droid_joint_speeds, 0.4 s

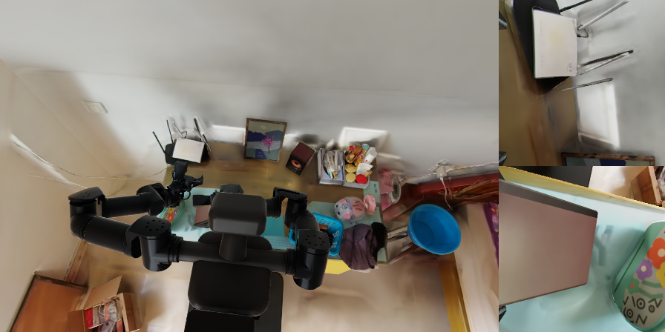R joints -47 -4 87 -111 3 87 48, 266 126 154, -1 26 -97, 98 19 4, 101. L joints -52 78 -98 -124 78 -5 41, 428 268 204, 81 -11 -57, -14 -99 -2, 107. Camera -147 -42 1446, 46 3 -89, 10 -99 2

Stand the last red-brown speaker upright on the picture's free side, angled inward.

[-0.46, 0.05, 0.30, 0.18, -0.10, -0.01, 0.26, 0.33, 0.00, 0.00, 0.00, 0.00, 0.00, 0.00, 0.00, 0.00]
